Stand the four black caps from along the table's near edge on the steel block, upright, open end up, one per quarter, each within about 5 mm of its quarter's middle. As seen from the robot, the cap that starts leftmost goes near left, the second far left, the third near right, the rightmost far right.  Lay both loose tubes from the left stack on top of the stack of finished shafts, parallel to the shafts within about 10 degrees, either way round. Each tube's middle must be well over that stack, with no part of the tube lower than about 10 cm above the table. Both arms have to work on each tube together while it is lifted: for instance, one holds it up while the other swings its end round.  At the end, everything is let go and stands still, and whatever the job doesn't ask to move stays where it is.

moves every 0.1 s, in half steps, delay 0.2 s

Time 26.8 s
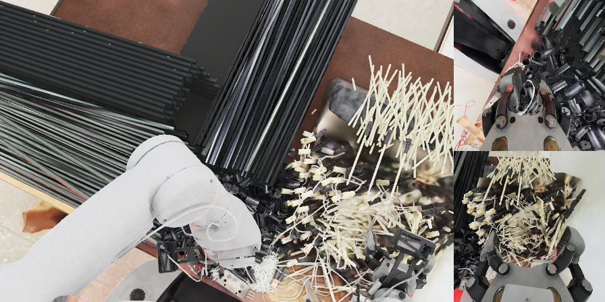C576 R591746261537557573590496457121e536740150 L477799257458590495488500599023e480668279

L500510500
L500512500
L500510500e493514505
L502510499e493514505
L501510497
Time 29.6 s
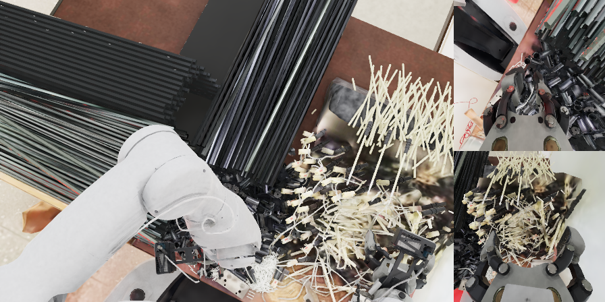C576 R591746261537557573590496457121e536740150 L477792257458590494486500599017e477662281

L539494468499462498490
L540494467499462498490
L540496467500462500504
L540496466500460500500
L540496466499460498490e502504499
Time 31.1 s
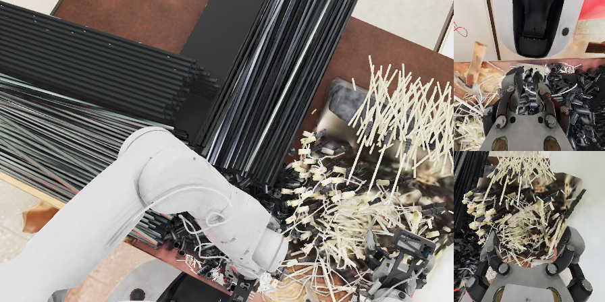C576 R591746261537557573590496457121e536740150 L504790234481591462410500544017e476668283

L505514496500494500500e521494478
L503512501502498499490
L503510503502496499490
L504510498500496500504
L503510497
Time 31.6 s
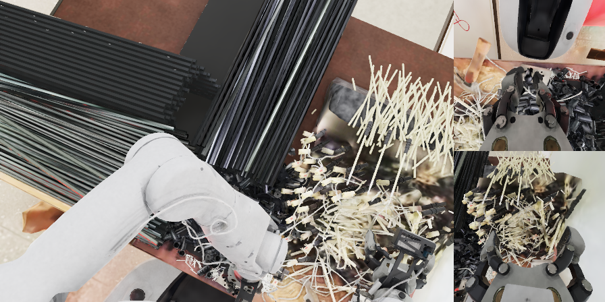C576 R591746261537557573590496457121e536740150 L506792232484591461407500538017e478669281

L502510499498500501490e512502486
L499508498e513498486
L499504503503500501504
hold
L503498501500500500490
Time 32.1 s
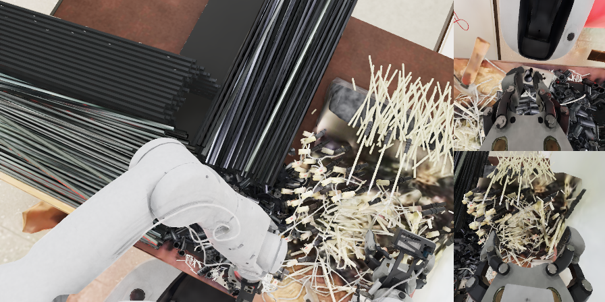C576 R591746261537557573590496457121e536740150 L506795232484590460407500537017e480670279

hold
L500500500500500500504
hold
L500500500500500500490
hold
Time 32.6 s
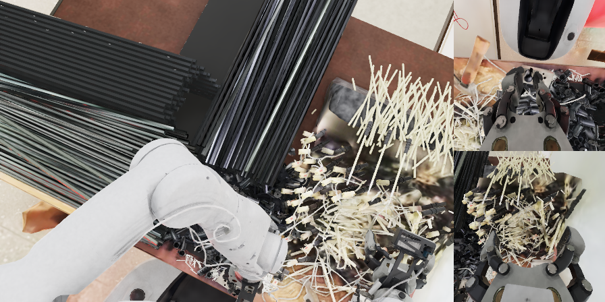C576 R591746261537557573590496457121e536740150 L506795232484590461407500537017e480669279

L500498500500500500504
L500502500
L498506501500500500490
L498506501
L499502498500500500504
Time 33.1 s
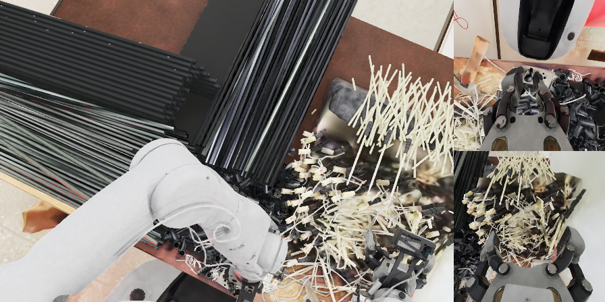C576 R591746261537557573590496457121e536740150 L506795232484591461407500537017e480670279

L502500499500500500514
L502500499500500500506
hold
hold
hold
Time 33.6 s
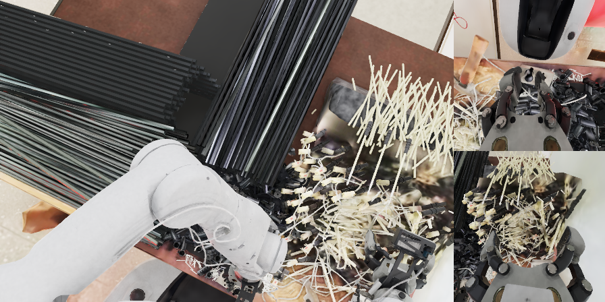C576 R591746261537557573590496457121e536740150 L506796232484591461407500537024e480670279

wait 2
L499490498
L499480498
L500458500
L500442504
L495458509502494499500
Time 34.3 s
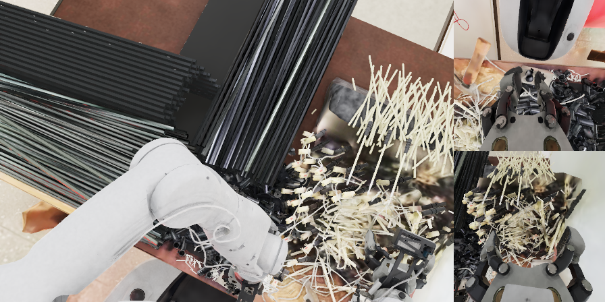C576 R591746261537557573590496457121e536740150 L506793231484590461407499537023e480668279

L490480513506488498500
L477490518507478497500
L470490522511468495500
L463492525512464497500
L460494524513466499500e478472516
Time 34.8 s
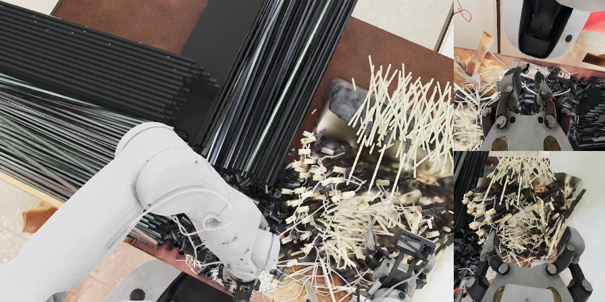C576 R591746261537557573590496457121e536740150 L504786234491593463403500525023e476660283

L463498525513466501500e484474509
L463500527513466501500
L465500524513464501500
L464500522514464503500
L464500522512464503500
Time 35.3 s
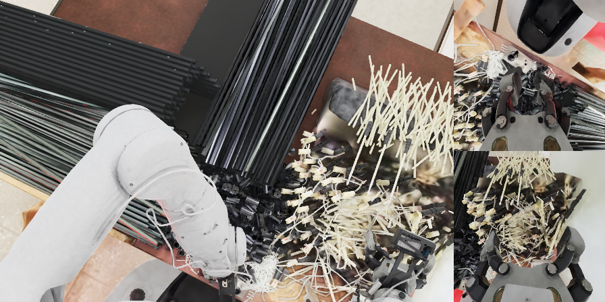C576 R591746261537557573590496457121e536740150 L496786241502596473400500493023e470655288

L465500524512464503500
L464502522511464504500e493494503
L465502519511464506500e498494501
L465502524514466507500
L466500521511466506500
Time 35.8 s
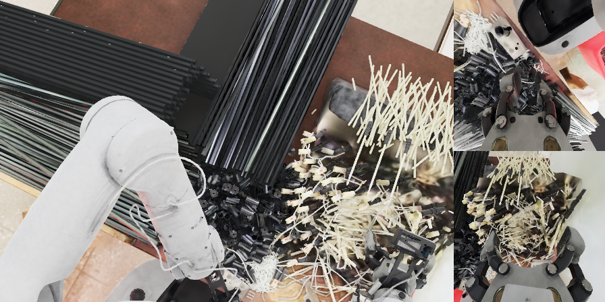C576 R591746261537557573590496457121e536740150 L487786247506599486408500460023e466655291

L463502520509464507500
L463502520510464509500
L463502520508464509500e492504506
L465502519508464509500e493502505
L462512527508468509500
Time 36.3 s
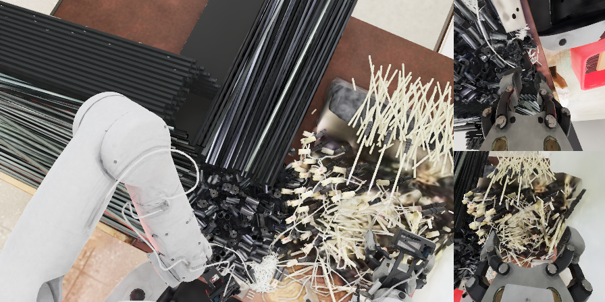C576 R591746261537557573590496457121e536740150 L479787253502600498425500433023e463656293

L462520527506472508500
L466520523505478507500
L475520517503488503500e504510498
L481520512e512506493
L484518513
